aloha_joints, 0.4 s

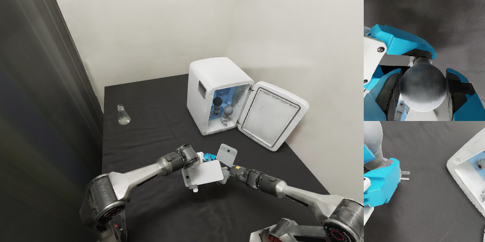R joints 17 75 -30 -43 -7 143, 329 -64 76, 63 50 -59, 77 -44 46, 40. L joints 16 97 -80 11 51 -110, 302 -41 129, 37 -29 -88, 0 95 -31, 57. Camera -130 76 869, 68 -3 -73, -2 -100 3
[0.279, 1.695, -1.393, 0.195, 0.897, -1.928, 0.43, 0.298, 1.311, -0.525, -0.754, -0.123, 2.504, 0.30]

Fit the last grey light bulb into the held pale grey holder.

[0.286, 1.708, -1.384, 0.193, 0.879, -1.927, 0.35, 0.299, 1.307, -0.522, -0.739, -0.128, 2.487, 0.00]
